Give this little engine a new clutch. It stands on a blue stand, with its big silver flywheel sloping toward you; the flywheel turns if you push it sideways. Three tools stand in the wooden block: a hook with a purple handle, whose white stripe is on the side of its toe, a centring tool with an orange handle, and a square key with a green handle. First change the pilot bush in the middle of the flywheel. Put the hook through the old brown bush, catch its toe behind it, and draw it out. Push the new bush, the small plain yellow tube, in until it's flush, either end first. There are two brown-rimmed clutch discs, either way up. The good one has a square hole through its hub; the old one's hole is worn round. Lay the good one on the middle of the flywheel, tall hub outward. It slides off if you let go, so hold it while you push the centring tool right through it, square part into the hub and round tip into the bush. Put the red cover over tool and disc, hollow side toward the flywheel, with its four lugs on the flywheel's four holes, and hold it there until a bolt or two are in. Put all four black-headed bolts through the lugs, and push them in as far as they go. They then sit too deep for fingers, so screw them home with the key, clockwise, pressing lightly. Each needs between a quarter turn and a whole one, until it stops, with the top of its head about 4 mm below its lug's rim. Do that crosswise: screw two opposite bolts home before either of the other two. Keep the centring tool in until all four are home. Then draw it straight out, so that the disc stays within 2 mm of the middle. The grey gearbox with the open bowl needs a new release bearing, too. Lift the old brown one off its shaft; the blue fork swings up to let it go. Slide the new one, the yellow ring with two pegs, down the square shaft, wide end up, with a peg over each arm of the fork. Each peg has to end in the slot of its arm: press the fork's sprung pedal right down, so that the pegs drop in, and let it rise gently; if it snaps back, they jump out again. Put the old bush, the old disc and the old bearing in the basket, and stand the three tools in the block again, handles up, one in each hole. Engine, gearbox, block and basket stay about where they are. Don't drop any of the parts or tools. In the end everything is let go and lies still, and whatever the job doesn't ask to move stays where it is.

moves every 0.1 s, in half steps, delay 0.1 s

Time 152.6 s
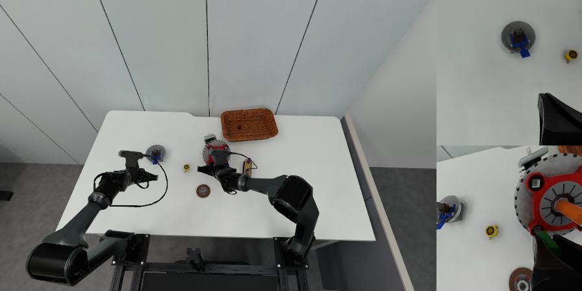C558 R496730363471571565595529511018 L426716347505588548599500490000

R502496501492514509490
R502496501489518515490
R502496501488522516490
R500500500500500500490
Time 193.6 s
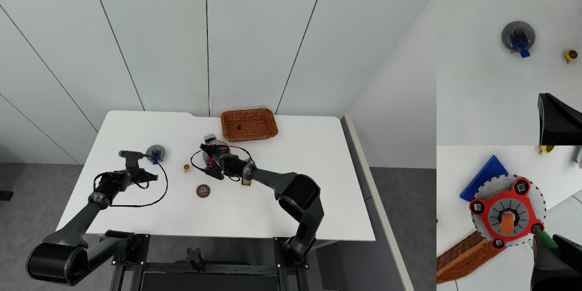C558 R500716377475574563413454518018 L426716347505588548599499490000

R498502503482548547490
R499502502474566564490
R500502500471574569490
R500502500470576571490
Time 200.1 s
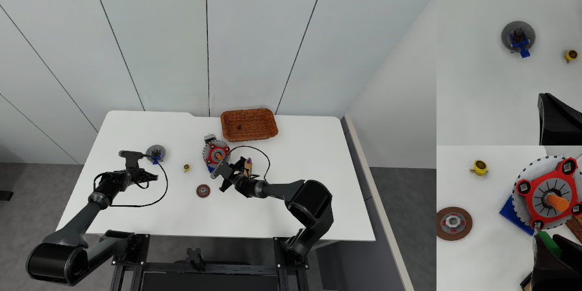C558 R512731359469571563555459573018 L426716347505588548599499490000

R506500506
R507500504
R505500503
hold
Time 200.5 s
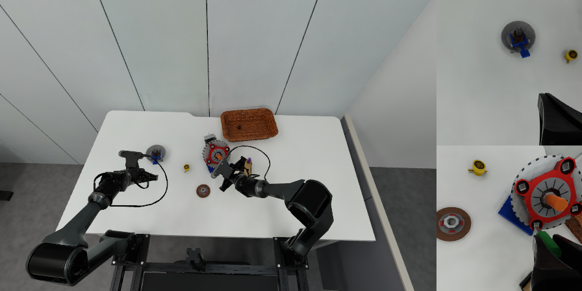C558 R513731359469570564555459573018 L426716347505588548599499490000

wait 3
R504502505502494492490
R506504510507490483490
R503506511506490485490
R497506512505494491490
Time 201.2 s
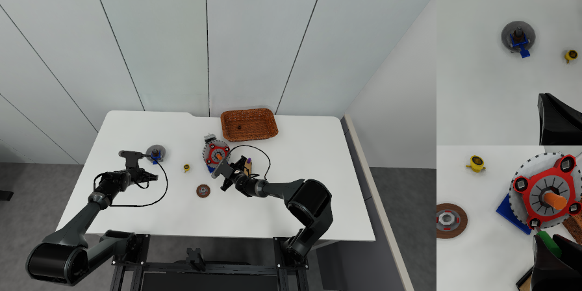C558 R514732361471571564550454573018 L426716347505588548599499490000

R494504510
R494504510
R495500509
R497498505
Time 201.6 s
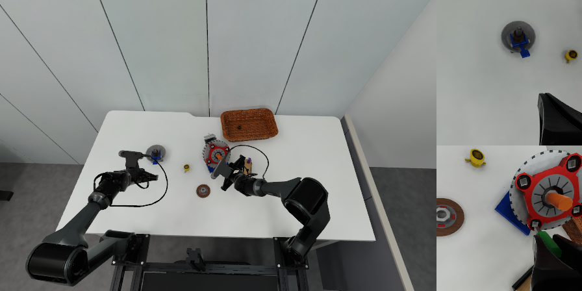C558 R514733362471571565549453573018 L426716347505588548599499490000

R496498502
R496498502
R496498502
R496498502
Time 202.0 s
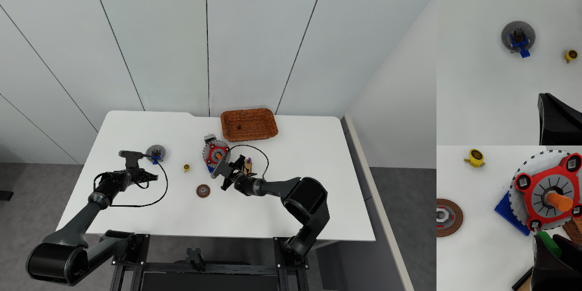C558 R514733362471571565549453573018 L426716347505588548599499490000

R497498501
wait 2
R497500501
R495500501499498502490
R495502501
R495504501
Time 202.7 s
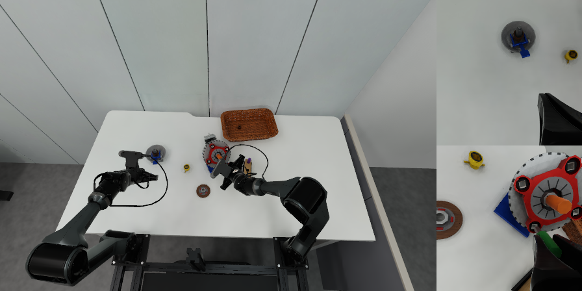C558 R513733363471570565549453573018 L426716347505588548599499490000

R495508504
R496510507
R498510503488524525490
R499506502478550550490
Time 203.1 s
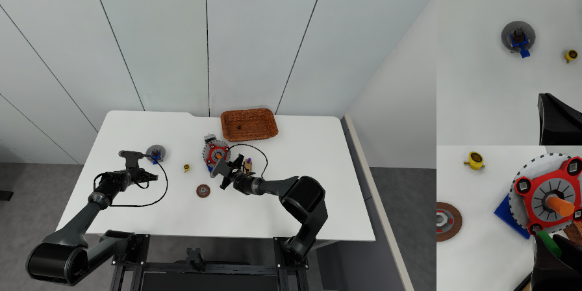C558 R513734363471570565552455573018 L426716347505588548599499490000

R499502502472568567490
R500502500468574574490
R500502500467576576490
R498502499467576576490
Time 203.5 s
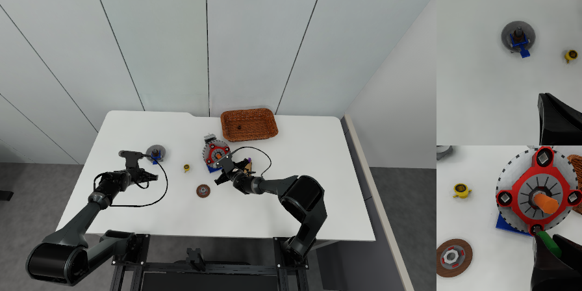C558 R512734364470569567587491548018 L426716347505588548599499490000

R498500499467576576490
R498500499467578576490
R500500500467578576490
R499502497469578577490
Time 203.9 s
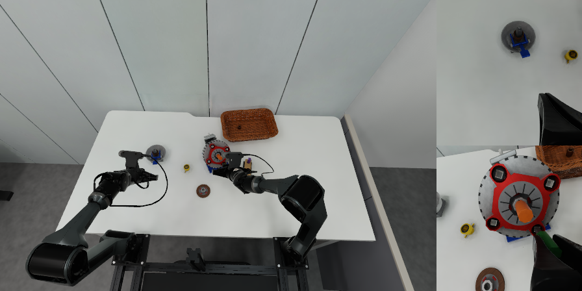C558 R511733364472568568594534504018 L426716347505588548599499490000

R499502497469576577490
R499502497469574577490
R499502497468572574490
R499502497468572574490
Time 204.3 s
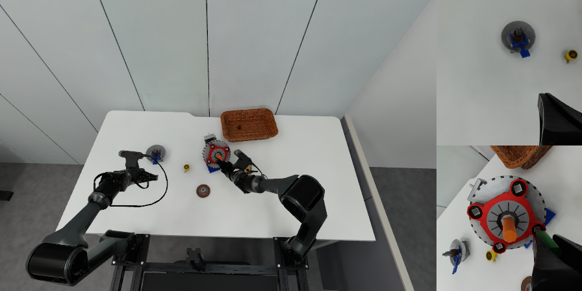C558 R511733365474568569563566459018 L426716347505588548599499490000

R498502496468574574490
R498502496470574575490
R498500499470574575490
R499500497471574573490
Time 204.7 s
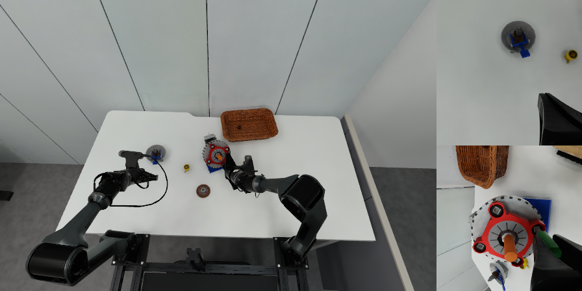C558 R511733366476569569508572431018 L426716347505588548599499490000

R498500496471572573490
R496500495471572573490
R495498497471572573490
R497498498471574573490
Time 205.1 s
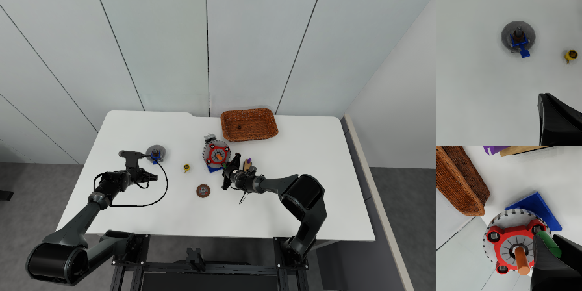C558 R511733366477570567453553429018 L426716347505588548599499490000

R500500500500500500490
R500500500500500500490
R503498502505492491490
R505500503
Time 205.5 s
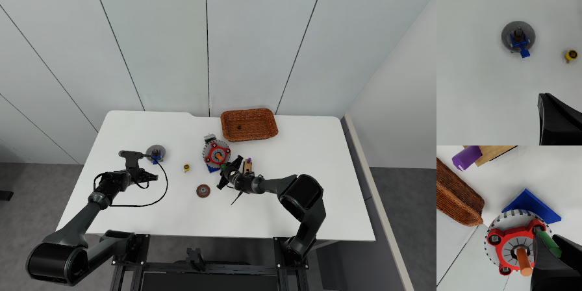C558 R510733366476571566443545431018 L426716347505588548599499490000

R505498503
R505498503
R505498503
R507496500504492489490
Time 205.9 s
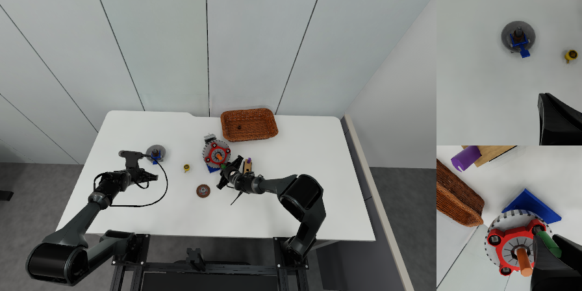C558 R510733366476571566442544432018 L426716347505588548599499490000

R508492498508482479490
R512478484507484483490
R514466471502492492490
R520468477501474491490
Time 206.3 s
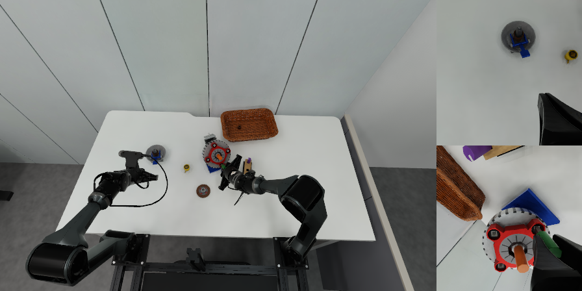C558 R511730364477570567452552429018 L426716347505588548599499490000

R520478486500450484490
R519488491502430473490
R519490491505422464490
R523488493506420462490
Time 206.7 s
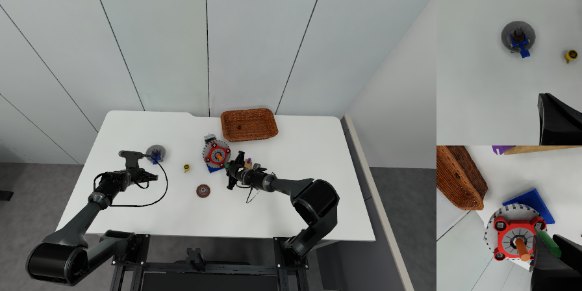C558 R515728364467573559481556420018 L426716347505588548599499490000

R524484498506420462490
R529484498503420463490
R533486496503418460490
R537490496499420458490
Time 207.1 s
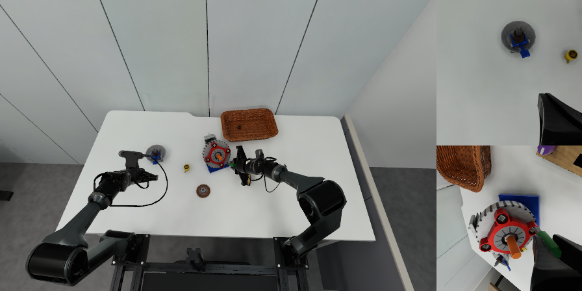C558 R519726365459579545527558423018 L426716347505588548599499490000

R541494497497420454490
R548500498493420449490
R550504497489422447490
R553508496484424444490
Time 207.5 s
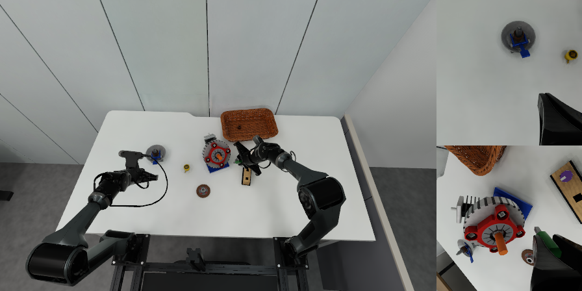C558 R526724366465589528570545444018 L426716347505588548599499490000

R554510495482424440490
R555514493476426437490
R553516492474428434490
R538532490479450453490
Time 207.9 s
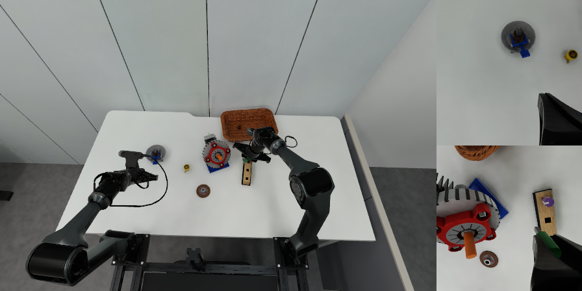C558 R535726368489599510596514476018 L426716347505588548599499490000

R528544488485474475490
R514540488492492490490
R506530490495498497490
R503524490
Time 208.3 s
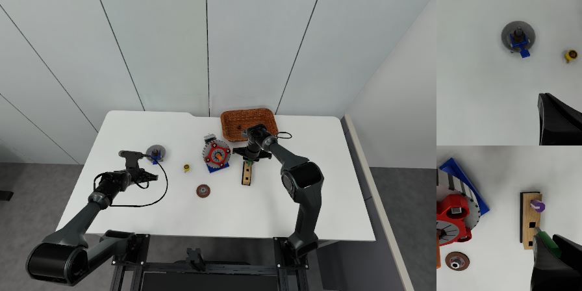C558 R538732367498600504599503486018 L426716347505588548599499490000

R503522490
R503516490
R503512490
R503508490
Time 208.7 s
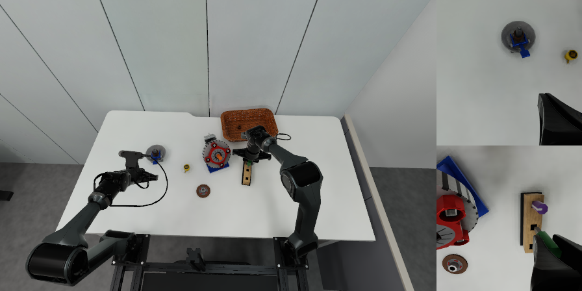C558 R538733367498600504599503486018 L426716347505588548599499490000

R504508489
R504506489
R504506489
R502504492
R501504494
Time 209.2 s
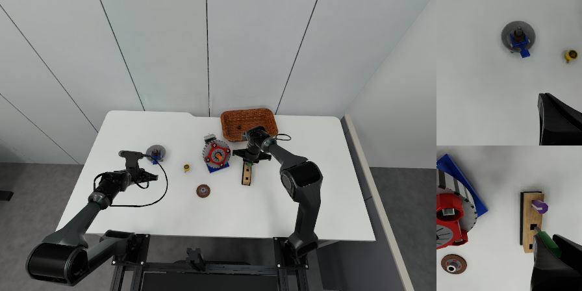C558 R538734366498600504599502486018 L426716347505588548599499490000

R503502495
R502502497
hold
hold
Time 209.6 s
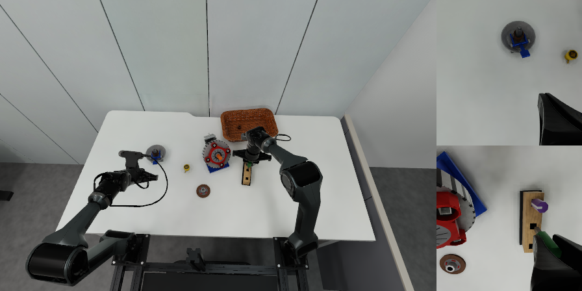C558 R538734366498600503599502486018 L426716347505588548599499490000

hold
R497502498502498501490
R494508494
R496512495
R496512500
R496512502
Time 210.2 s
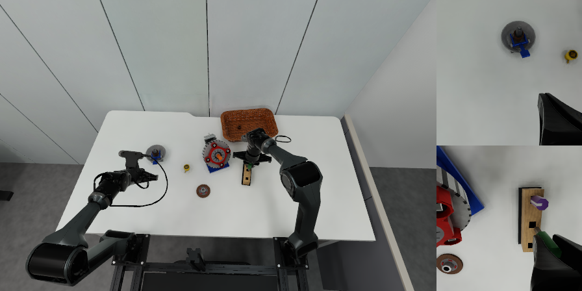C558 R539736365499600502599501487018 L426716347505588548599499490000

R496514502
R498516503
R498514503
R498514503
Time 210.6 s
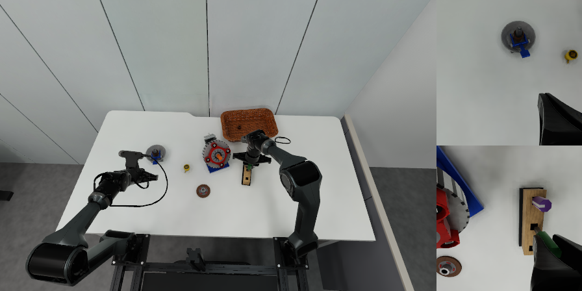C558 R539738365498600503599502487018 L426716347505588548599499490000

R497518501
R497516501
R496516502
R496516502
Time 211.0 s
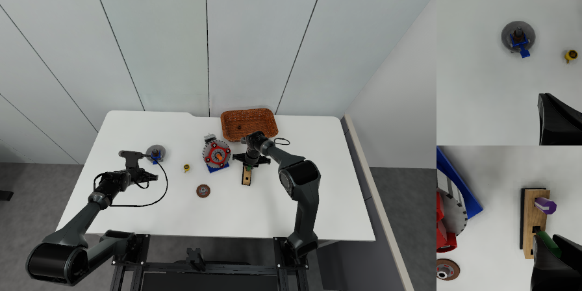C558 R539741365499600503599502487018 L426716347505588548599499490000

R498514503
R499514502
R496516502
R496514502
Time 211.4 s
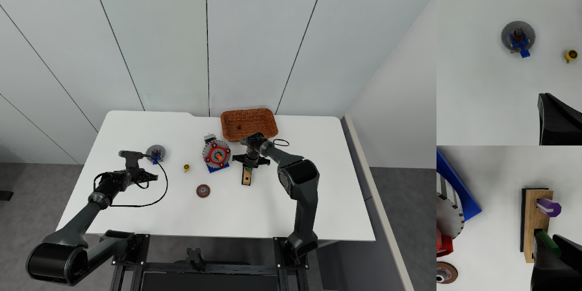C558 R539743365499600503599502488018 L426716347505588548599499490000

R498510503
R498504503
hold
hold
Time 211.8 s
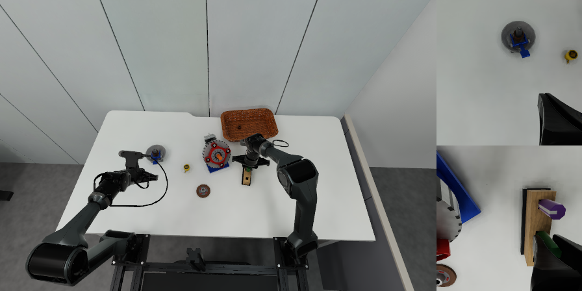C558 R539744365499600503599502488018 L426716347505588548599499490000

hold
hold
hold
hold
hold
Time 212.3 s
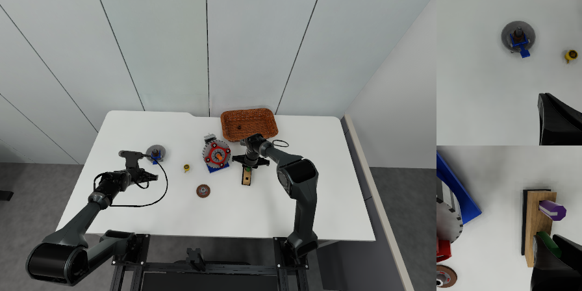C558 R538744365498600503599502487018 L426716347505588548599499490000

R500500500500500500514
R500500500500500500514
R500500500500500500511
hold
hold
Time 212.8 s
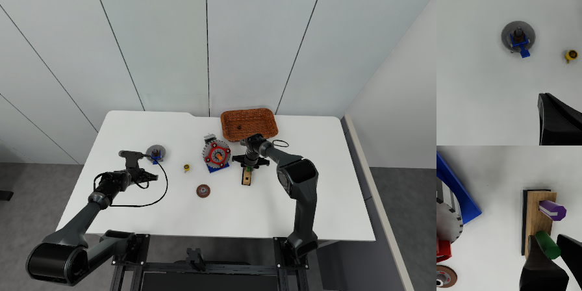C558 R538744365498600503599502487031 L426716347505588548599499490000

hold
R497470498 L500510544491492499514
R493442496501498503500 L501522586485484498512
R476426497517480498500 L499526620480478498519
R461420496533460496500 L495532627479476500512
R439428494546440492500 L494530629479476500518
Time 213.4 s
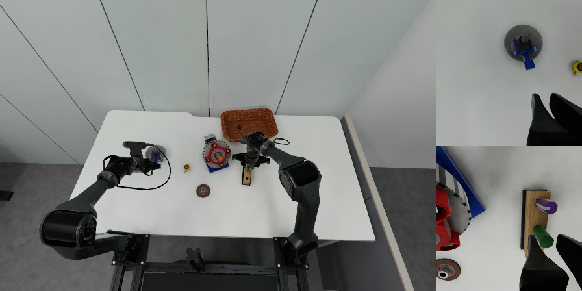C558 R536736365499600509600501495031 L426721364502592539600498500022

R430436493557428489500 L494532624477476500513
R421438496562424490500 L494534613477478500516
R419436496563422491500 L493536603477478500511
R416436497565422492500 L494542566486486501506
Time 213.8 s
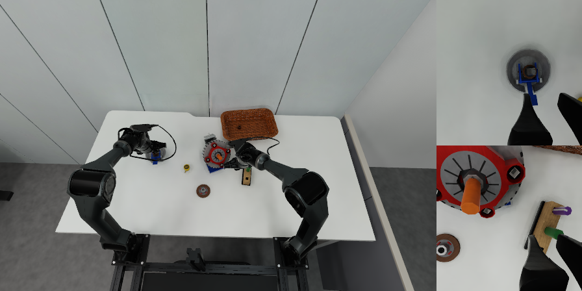C558 R525729363495592538593490536031 L427728384498596527599498512044

R417436495565422492500 L494546534493492500500
R420440497562424493500 L494538510
R424444499560428493500 L495524509
R442470512540452498500 L496516507
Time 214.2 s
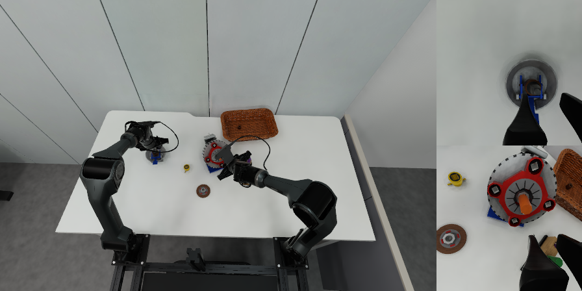C558 R514722363478576561569467565031 L426734388498597523599499515045

R455492525522476501500 L496516502
R473502526508492502500 L497514501
R485508521 L496508500
R492504518 L496504500
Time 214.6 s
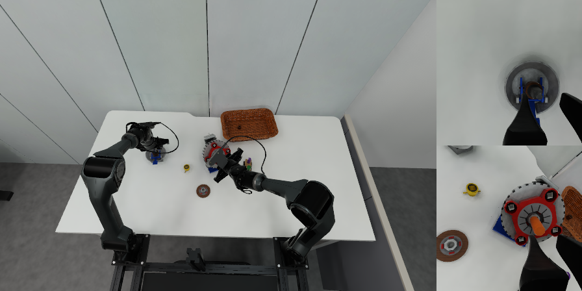C558 R508722365470571564560462570031 L426736388498597523599499516045

R494502518 L497502501
R495498513 L496502500
R496494511 L496502500
R497492510 L497502501
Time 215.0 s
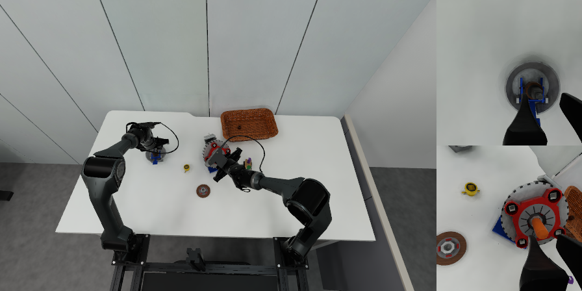C558 R507724366470571564560462570031 L426736388497597524599499516045

R498492508
R498492508
R498492508
R499492506
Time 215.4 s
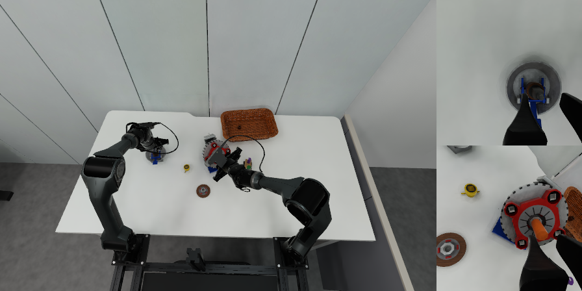C558 R507723367470570564561462570031 L426736388497597524599499516045

R500496504
hold
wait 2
R498504503496514511500 L499506502
R497510510490526524500 L495512504500498500500
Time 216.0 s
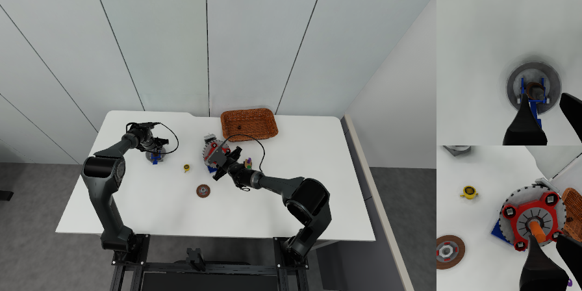C558 R507723367469570565562463569031 L426736388497597524599499516045

R495514516492522521500 L496522502
R495518520496512511500 L497528501
R492520521 L500532500
R491520520 L500534500
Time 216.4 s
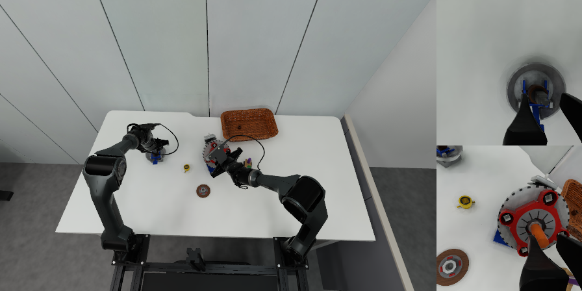C558 R506726370470569565572471563031 L426740389497597524599499517045

R491518516 L500528500
R492514514 L498522499
R495508509 L498512499
R498502503 L498506499
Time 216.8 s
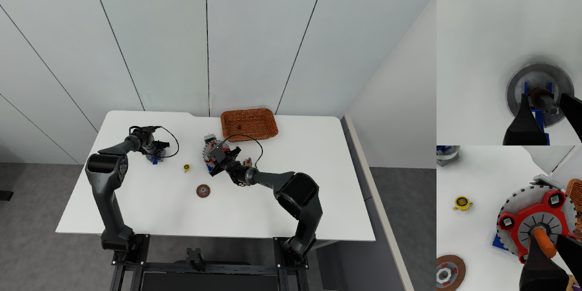C558 R505729373470569565572471564031 L426744389497597524599499517045

hold
hold
hold
R498500499500500500469
